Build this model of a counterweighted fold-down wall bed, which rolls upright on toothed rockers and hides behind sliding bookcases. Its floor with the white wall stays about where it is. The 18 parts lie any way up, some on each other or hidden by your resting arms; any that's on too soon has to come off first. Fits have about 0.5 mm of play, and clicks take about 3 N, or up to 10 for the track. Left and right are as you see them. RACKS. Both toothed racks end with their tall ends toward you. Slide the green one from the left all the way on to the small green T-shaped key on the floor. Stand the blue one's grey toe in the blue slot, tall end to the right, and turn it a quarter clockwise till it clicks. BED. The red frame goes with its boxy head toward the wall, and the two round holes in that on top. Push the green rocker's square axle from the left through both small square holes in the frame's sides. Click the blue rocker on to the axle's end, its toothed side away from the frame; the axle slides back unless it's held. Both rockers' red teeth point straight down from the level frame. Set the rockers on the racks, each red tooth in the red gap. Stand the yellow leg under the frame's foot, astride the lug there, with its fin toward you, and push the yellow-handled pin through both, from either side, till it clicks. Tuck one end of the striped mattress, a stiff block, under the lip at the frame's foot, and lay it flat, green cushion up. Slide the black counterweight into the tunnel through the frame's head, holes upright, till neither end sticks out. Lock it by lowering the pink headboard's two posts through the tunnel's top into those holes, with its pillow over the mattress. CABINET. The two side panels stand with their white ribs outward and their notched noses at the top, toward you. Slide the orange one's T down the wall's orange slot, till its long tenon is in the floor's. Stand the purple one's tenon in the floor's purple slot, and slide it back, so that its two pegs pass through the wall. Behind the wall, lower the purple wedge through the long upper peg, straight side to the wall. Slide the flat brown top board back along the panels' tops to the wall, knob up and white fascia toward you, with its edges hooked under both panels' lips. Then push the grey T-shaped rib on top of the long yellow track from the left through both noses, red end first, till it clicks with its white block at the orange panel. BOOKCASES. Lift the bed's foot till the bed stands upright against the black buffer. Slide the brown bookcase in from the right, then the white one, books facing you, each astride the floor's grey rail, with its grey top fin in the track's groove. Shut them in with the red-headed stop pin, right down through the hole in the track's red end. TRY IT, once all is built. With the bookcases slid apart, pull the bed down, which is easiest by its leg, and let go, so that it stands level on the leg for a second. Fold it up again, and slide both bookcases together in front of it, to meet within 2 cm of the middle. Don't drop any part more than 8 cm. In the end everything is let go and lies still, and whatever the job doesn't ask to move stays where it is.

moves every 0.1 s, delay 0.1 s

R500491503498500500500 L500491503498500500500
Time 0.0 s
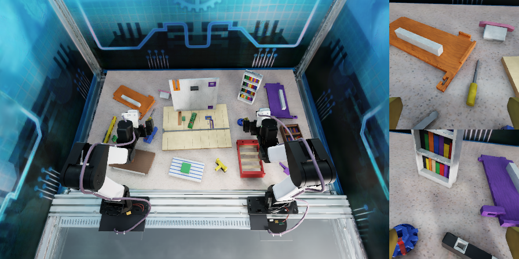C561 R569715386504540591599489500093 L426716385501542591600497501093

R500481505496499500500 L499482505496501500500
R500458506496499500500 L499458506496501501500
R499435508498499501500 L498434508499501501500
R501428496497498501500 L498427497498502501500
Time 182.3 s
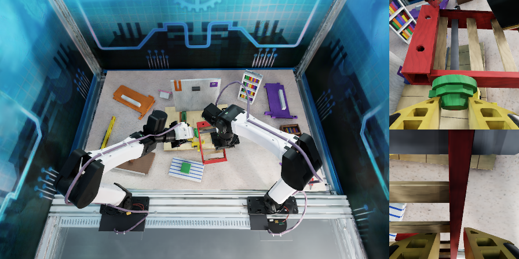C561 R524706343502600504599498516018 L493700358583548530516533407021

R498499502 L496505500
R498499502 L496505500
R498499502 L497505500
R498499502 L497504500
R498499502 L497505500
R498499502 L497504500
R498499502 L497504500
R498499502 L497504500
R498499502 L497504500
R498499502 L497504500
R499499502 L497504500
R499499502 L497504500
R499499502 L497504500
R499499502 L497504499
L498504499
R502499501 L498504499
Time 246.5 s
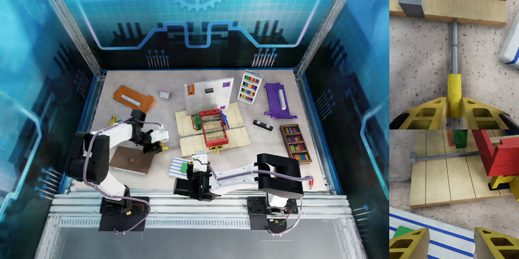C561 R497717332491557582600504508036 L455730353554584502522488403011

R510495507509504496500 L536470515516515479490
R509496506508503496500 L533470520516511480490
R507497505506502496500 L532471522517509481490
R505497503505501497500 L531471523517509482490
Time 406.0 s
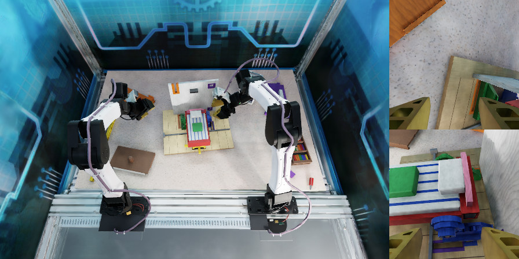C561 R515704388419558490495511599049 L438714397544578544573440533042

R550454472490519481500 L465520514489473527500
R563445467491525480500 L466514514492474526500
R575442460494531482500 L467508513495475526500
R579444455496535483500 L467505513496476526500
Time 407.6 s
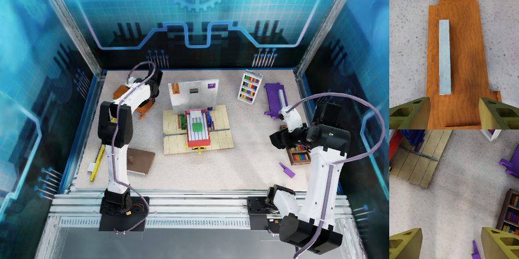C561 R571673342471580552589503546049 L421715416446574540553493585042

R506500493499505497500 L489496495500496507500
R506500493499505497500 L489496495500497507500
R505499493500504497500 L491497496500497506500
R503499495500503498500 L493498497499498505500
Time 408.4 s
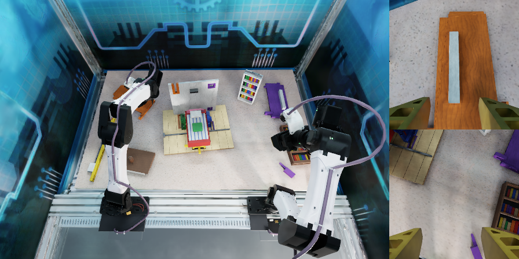C561 R572673340476582552591500541049 L418713414439570538550496587042

L500502500
L500502500
L500502500
L500502500
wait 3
L499514503
L497526506500501498500
L497526505
L495526508
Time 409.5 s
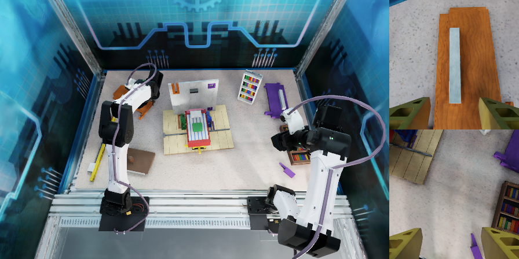C561 R573673340476582552591501541049 L418717414439570537550498587042

L492520512502501497500
L490518514503501497500
L492516511502501497500
L494514509502501497500
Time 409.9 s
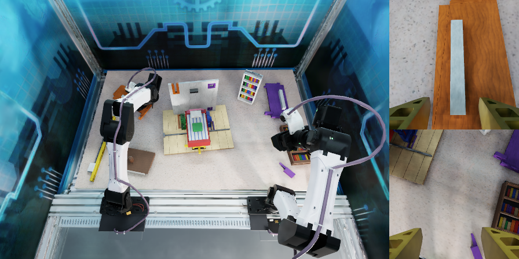C561 R573673340476582552591501541049 L415724416438570536550499587042

L496511509502501497500
L496510509502501497500
L495510508502501497500
L497508507502502497500
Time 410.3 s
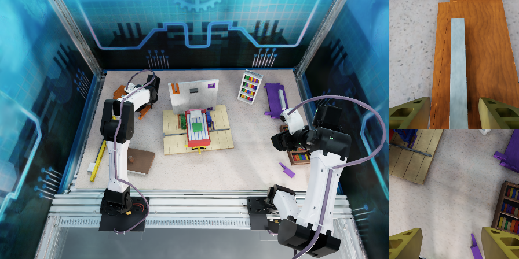C561 R573673340476582552591501541049 L413727417438570536549500587042

L497507507502501497500
L497508507501501497500
L496509507501501497500
L497507507502501497500
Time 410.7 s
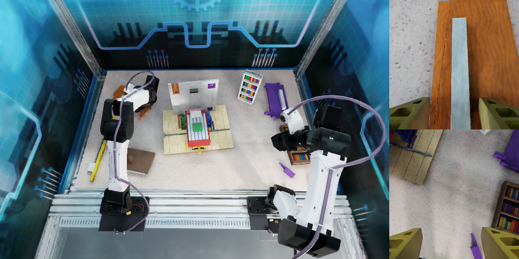C561 R573673340476582552591501541049 L412729417438570535549500587042

L499502508503501496500
L501500507503501496500
L502501506502501497500
L501500506502501497500
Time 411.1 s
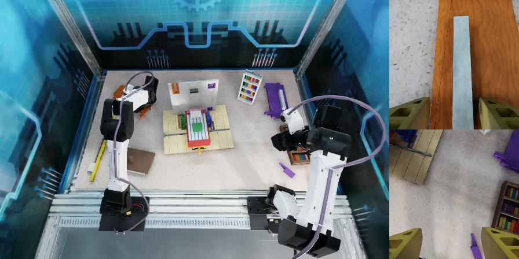C561 R573673340476582552591501541049 L411730417438570535549500587042

L501500506502501497500
L501500506502501497500
L501500505502501498500
L501499504
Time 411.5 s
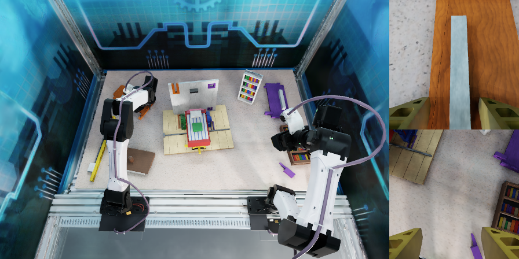C561 R573673340476582552591501541049 L411730418439571536549498587042

L501499502
hold
hold
hold
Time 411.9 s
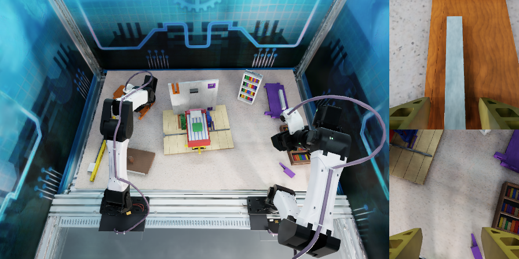C561 R572673340476582552591501541049 L411730419440571537550497587042

hold
L500500499500500500460
L500500499500500500460
L500500499500500500481
L499500499500500500485
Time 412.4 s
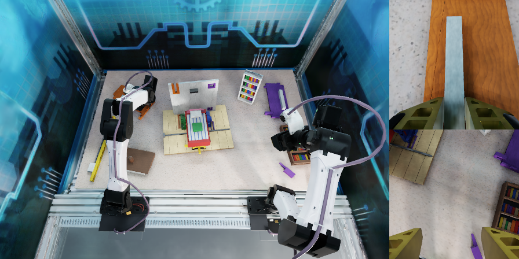C561 R572673340476582552591501541049 L411730419440571537550497587016

L499500499500500500484
L500500499500500500484
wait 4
R495494513503493496506 L500492497
R490488525506486492506 L500485496498500499490
R474478543511476488518 L503473496499499496490
R465469557516470485515 L506462496501498492490
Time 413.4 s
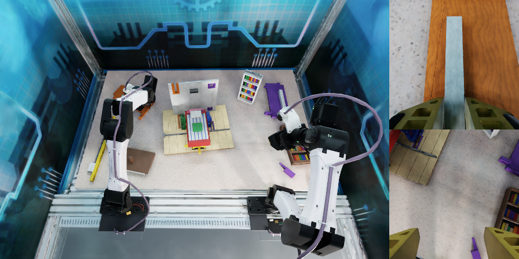C561 R569673342472582550587500549057 L411730419440571537550497587016

R453464561521469485520 L512450494504497485490
R448464559522471487513 L516441493507495479490
R437464551524472489518 L520433492510493475490
R430464547524472491512 L522429492511491474490
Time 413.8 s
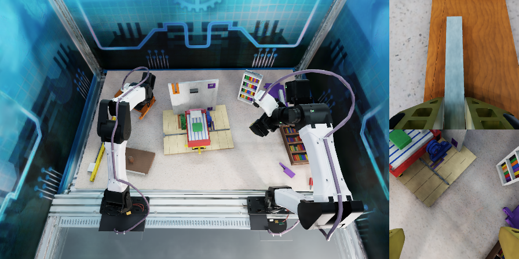C561 R551667358461580546562486577083 L414725416449579534548493587016

R423467538524473493506 L523427488511490472490
R419468532523475495500 L524427483510490471490
R419470523523478497500 L525429477509489470490
R420471517522480498500 L525429474508489470490
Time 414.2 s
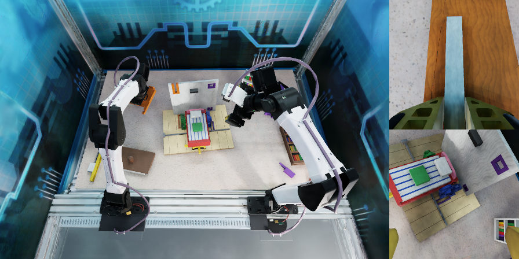C561 R525662366450575543533470590092 L420711412467587536537477590016

R429473510520483500500 L528433472506490470490
R436474507518486501500 L530436470504491470490
R452478505515490502500 L533444470502493471490
R463480504512493502500 L535452470500494471490
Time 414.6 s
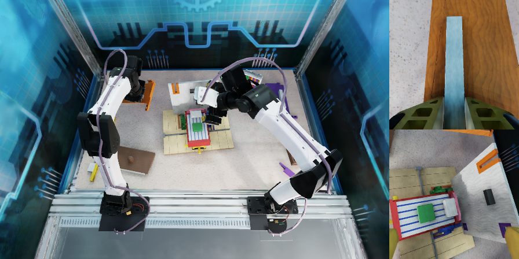C561 R502660366441570539512460591092 L428698404488593536521467592016

R479482507510498502500 L536459472498496472490
R488482509509500502500 L537463473497497473490
R493483510508501502500 L536464475497498474490
R494484509508502502500 L535462476497498475490
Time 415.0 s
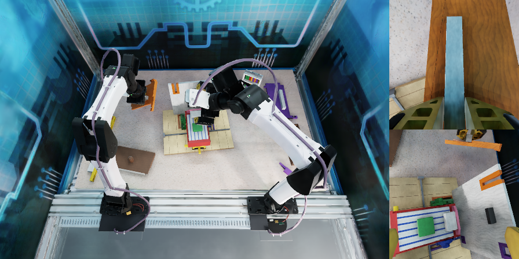C561 R496659365438569538507457590092 L436693397508595530509469595016

R494484509508502502500 L534460475497498476490
R494485509507502502500 L534459474497499476490
R495486508506501502500 L534457473497499476490
R497491506504501501500 L534456472496499476490
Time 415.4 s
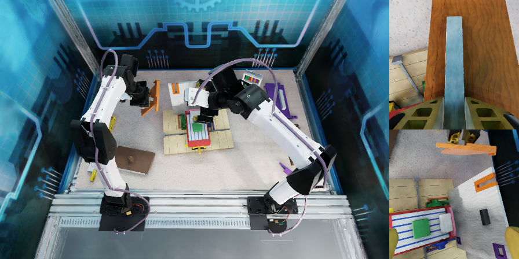C561 R495656366438567541508453588092 L444690391526594523502475597016

R498497503 L532457472495499477490
L531458472495499478490
L529458473495499479490
L528457473495499479490
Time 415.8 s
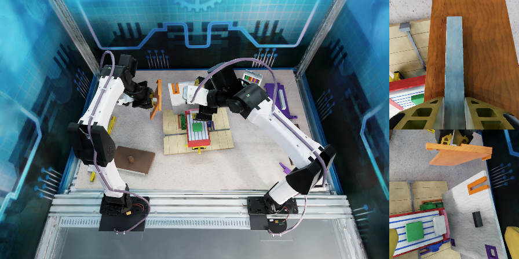C561 R494655367438565543509451587092 L451686386541589518496482598016

L527456472495499479490
L528455471494499479490
L528454471493499478490
L529454471492499478490
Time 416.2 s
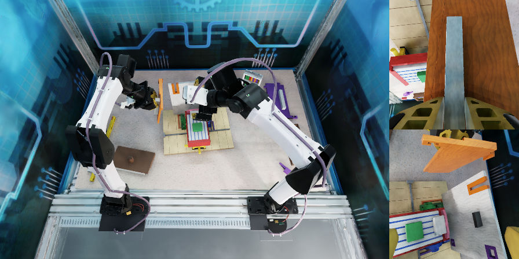C561 R494655367438565544509451587092 L456681381553584513492489599016

L533460478493499479490
L537464484493499479490
L537474494497500484490
L534483502499501488490
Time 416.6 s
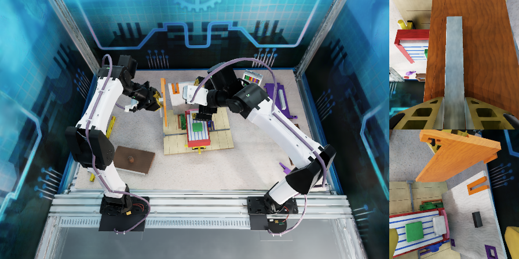C561 R494655367438565544509451587092 L462677377564577508488500599016

L529490507501502491490
L526496509500502492490
L521496506500502493490
L517492503500502493490
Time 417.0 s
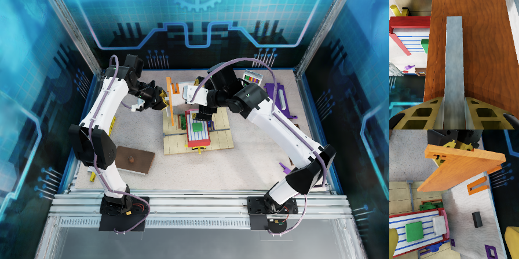C561 R494655367438565544509451587092 L468678379566575508489500599016

L514488500500502493490
L513488498499502493490
L512488497499502494490
L512488497499502494490
